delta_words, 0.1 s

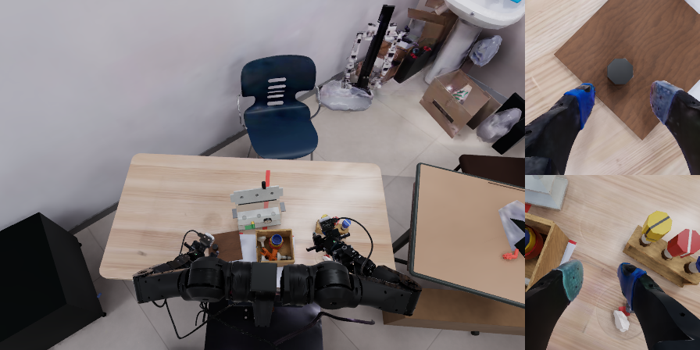R 219 1157 422, -26 71 66, 93 1 36, 29. L -196 1285 395, 37 76 53, 82 -1 -57, 46. Camera 1324, 1 86 50, 100 -1 0

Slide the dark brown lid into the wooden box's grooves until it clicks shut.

R right 0 open 1 L right 3 down 9 away 7 tipaway 0 open 1
